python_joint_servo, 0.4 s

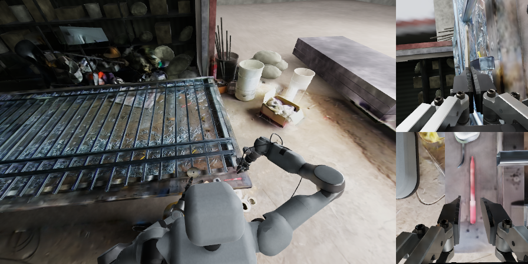R joints 63 27 -106 94 42 -15 -66, 444 -268 135, 0 34 -94, 100 0 0, 24. L joints 62 -42 23 -121 56 35 -7, 451 65 92, 94 -34 -10, -9 4 -100, 2. Camera -120 38 1153, 70 -4 -71, -9 -100 -3
right.servo_j([1.094, 0.471, -1.857, 1.649, 0.739, -0.268, -1.158])
right.gripper.move(0.024)
left.servo_j([1.085, -0.726, 0.406, -2.104, 0.985, 0.617, -0.127])
left.gripper.move(0.002)

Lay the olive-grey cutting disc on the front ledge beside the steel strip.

right.gripper.move(0.025)
left.servo_j([1.291, -0.684, 0.264, -2.161, 1.005, 0.622, -0.211])
left.gripper.move(0.000)
